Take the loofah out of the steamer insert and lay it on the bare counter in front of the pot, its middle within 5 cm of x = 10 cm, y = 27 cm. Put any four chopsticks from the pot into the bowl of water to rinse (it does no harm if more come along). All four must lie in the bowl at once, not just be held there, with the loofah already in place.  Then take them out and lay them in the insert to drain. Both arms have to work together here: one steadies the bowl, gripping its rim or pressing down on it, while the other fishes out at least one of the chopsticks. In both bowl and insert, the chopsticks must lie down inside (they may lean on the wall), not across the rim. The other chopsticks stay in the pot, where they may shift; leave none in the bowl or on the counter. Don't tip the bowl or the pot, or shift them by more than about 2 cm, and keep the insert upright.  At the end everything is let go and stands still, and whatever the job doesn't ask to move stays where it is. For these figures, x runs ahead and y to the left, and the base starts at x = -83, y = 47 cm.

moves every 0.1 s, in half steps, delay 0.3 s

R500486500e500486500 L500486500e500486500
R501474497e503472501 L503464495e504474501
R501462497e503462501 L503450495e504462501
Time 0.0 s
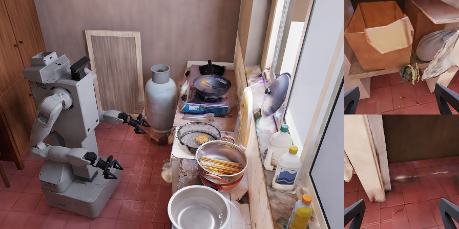C535 R411871608589536472470498405089e262862662 L452869727590533472470501404089e298862770 E500529

R499458498e501456502 L503448495e503458501
R500458500e500454500 L503448495e503456501
R500456500e500454500 L501448496e503456501
R499456498e500454500 L501448496e503456501
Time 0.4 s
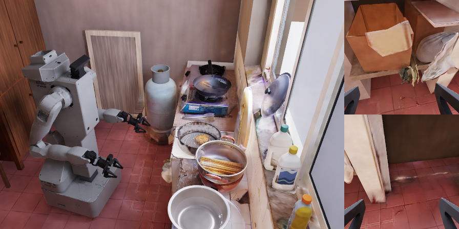C535 R411866608589536472470498405089e262858662 L452864727590533472470501404089e298858770 E500529

R499456498e500454500 L503448495e503456501
R500456500e500454500 L503448495e503456501
R500456500e501454502 L501448496e503456501
R499454498e501454502 L501448496e503456501
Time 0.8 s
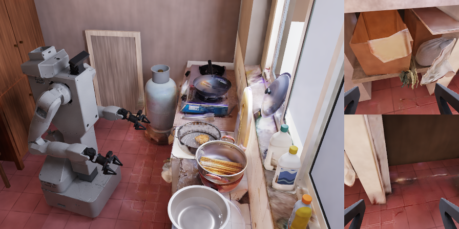C535 R411859608589536472470498405089e262851662 L452857727590533472470501404089e298851770 E500529

R499456498e500454500 L503448495e503456501
R500456500e500454500 L503448495e503456501
R500456500e500454500 L503448495e503456501
R499454498e500454500 L501448496e503456501
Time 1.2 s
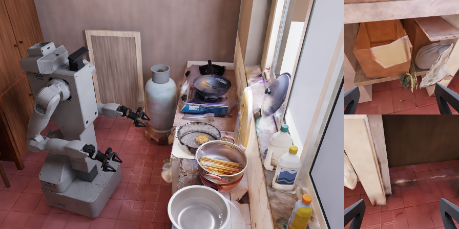C535 R411852608589536472470498405089e262844662 L452850727590533472470501404089e298844770 E500529

R499456498e500454500 L501448496e503456501
R500456500e501454502 L501450497e502456499
R500454500e501454502 L501450497e502456499
R499454498e500454500 L501450496e502454499
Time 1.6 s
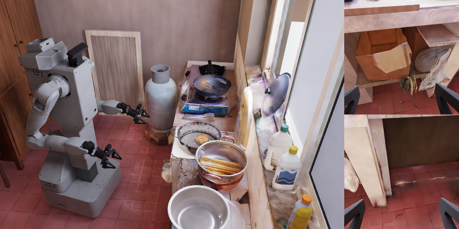C535 R411845608589536472470498405089e262837662 L452843727590533472470501404089e298837770 E500529

R499456498e500454500 L501452496e503454501
R500456500e500454500 L501450497e503456501
R500454500e500454500 L502452499e503456501
R500454500e500454500 L501452497e500456500
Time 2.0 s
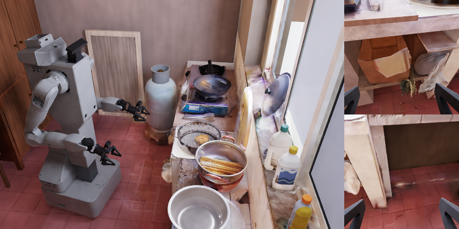C535 R411838608589536472470498405089e262830662 L452836727590533472470501404089e298830770 E500529

R500454500e500454500 L499452498e500454500
R499456498e500454500 L499452498e500454500
R499456498e500454500 L499452498e501454502
R500454500e500454500 L501452497e503456501
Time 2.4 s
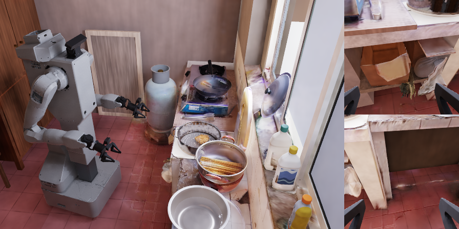C535 R411831608589536472470498405089e262823662 L452829727590533472470501404089e298823770 E500529

R500454500e501454502 L501452497e502456499
R500454500e500454500 L502450499e502456499
R500456500e500454500 L500452500e500454500
R500454500e500454500 L499452498e501454502
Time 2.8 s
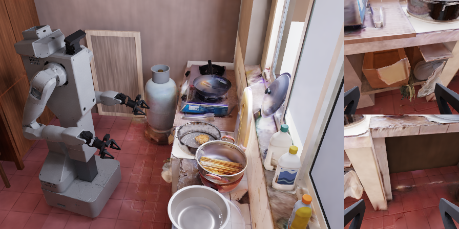C535 R411824608589536472470498405089e262816662 L452822727590533472470501404089e298816770 E500529

R500454500e500454500 L501452497e503456501
R500454500e500454500 L501452497e503456501
R500454500e500454500 L501452497e502456499
R500454500e500454500 L499452498e500454500
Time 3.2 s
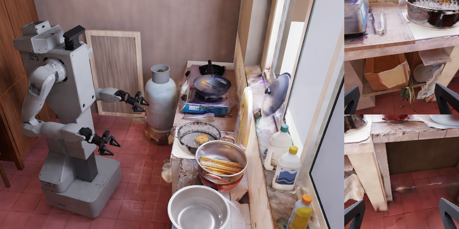C535 R411817608589536472470498405089e262809662 L452815727590533472470501404089e298809770 E500529

R500456500e500454500 L499452498e500454500
R500456500e500454500 L500452500e500454500
R500454500e501454502 L502452499e503456501
R499454498e500454500 L501452497e503456501
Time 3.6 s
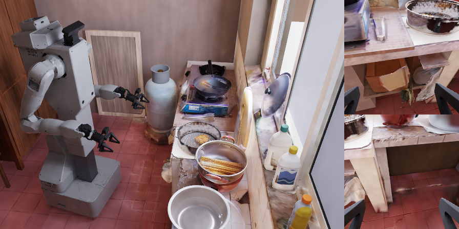C535 R411810608589536472470498405089e262802662 L452808727590533472470501404089e298802770 E500529

R499454498e500454500 L501452497e502456499
R500454500e500454500 L499450498e500454500
R500454500e500454500 L499450498e501454502
R500454500e500454500 L501452497e503454501
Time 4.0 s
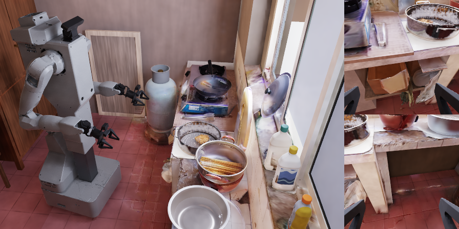C535 R411803608589536472470498405089e262795662 L452801727590533472470501404089e298795770 E500529

R500454500e500454500 L501452497e502456499
R500454500e500454500 L501452497e502456499
R500456500e500454500 L499452498e500456500
R500456500e500454500 L500452500e501454502
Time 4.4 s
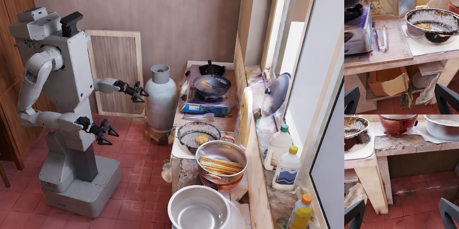C535 R411796608589536472470498405089e262788662 L452794727590533472470501404089e298788770 E500529

R500454500e500454500 L499452498e501454502
R500454500e500454500 L501452497e502456499
R500454500e500454500 L501452497e502456499
R500454500e500454500 L501452497e502456499
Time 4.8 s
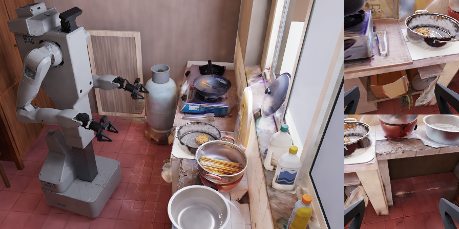C535 R411789608589536472470498405089e262781662 L452787727590533472470501404089e298781770 E500529

R500454500e500454500 L502452499e503454501
R500454500e501454502 L500452500e501454502
R500454500e500454500 L499452498e501454502
R500456500e500454500 L501452497e502456499
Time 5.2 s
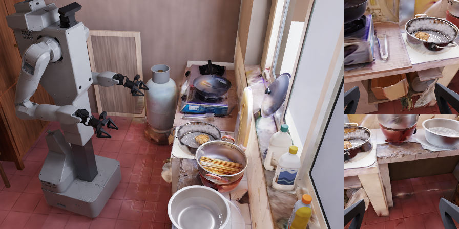C535 R411782608589536472470498405089e262774662 L452780727590533472470501404089e298774770 E500529

R500456500e500454500 L501452497e502456499
R500454500e500454500 L501450497e502456499
R500466500e500466500 L499464498e501466502
R500480500e500480500 L499478498e501480502
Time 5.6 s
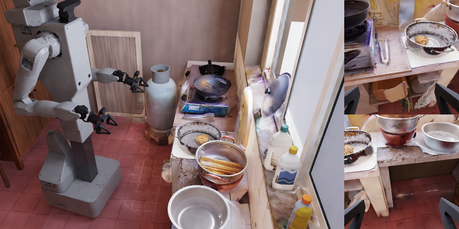C535 R411775608589536472470498405089e262767662 L452773727590533472470501404089e298768770 E500529

R500492500e500490500 L501490497e500492500
Re500494500 L502492499e502494499
Re500494500 L502494499e500494500
Re500494500 L499496498e500494500
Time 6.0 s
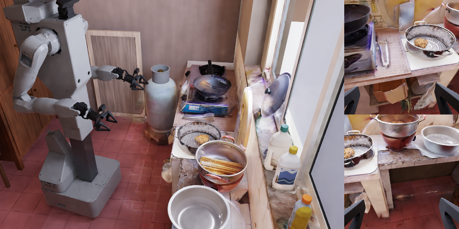C535 R412771608589535472470498404089e262764662 L452770727590533472470501404089e298764770 E502531

L500496500
L500496500
L500496500
hold
hold
L500496500
L499496498
L499496498
L500496500
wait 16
E590626
E590626
E553583
E509518
hold
